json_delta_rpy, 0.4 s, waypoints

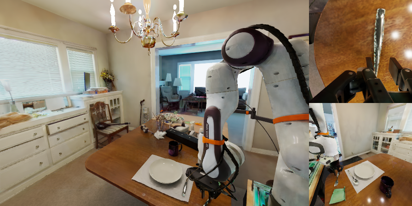R 259 -38 39, -6 1 -100, 99 -14 -6, 30. Camera 147 516 627, 60 -77 -21, -79 -61 -1

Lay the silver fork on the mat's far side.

{"arm": {"position": {"x": -2.0, "y": 2.2, "z": -29.4}, "rotation": {"roll": 0.4, "pitch": -3.2, "yaw": -0.2}}}
